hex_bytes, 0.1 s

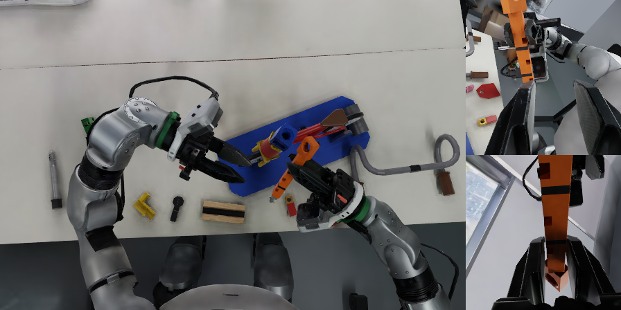R 86 584 74, -79 -29 53, -24 -65 -72, 13. L 5 577 63, 89 10 -44, -31 -58 -75, 27. Camera 862, -1 99 15, 100 1 0

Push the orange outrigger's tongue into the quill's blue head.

83482A80677679787AFFF7FF800806800800800AC2
